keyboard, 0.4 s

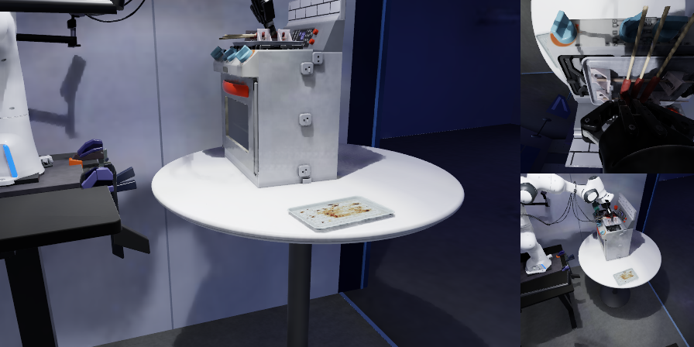R 31 -47 1232, 39 91 12, -29 0 96, 12. Camera 367, 0 29 96, 100 0 0

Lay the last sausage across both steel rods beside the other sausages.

> f1 w1 z8
